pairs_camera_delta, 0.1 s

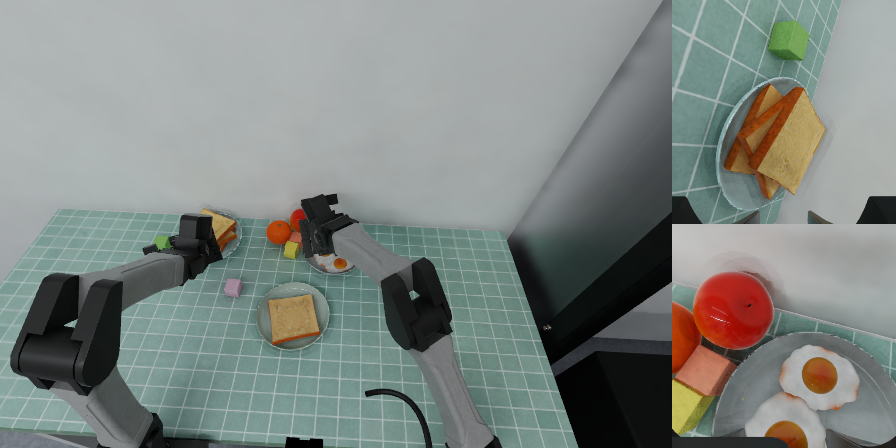R -30 74 982, -11 2 99, 98 -18 11, 69. L -320 39 914, -35 -12 93, -25 -94 -22, 40. Camera 828, 3 -65 -76

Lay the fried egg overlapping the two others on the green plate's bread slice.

R: position x=-2 y=-21 z=-22 rotation rx=+2.8 ry=-0.9 rz=+0.4 grip=-2 | L: position x=+0 y=+0 z=+0 grip=+1
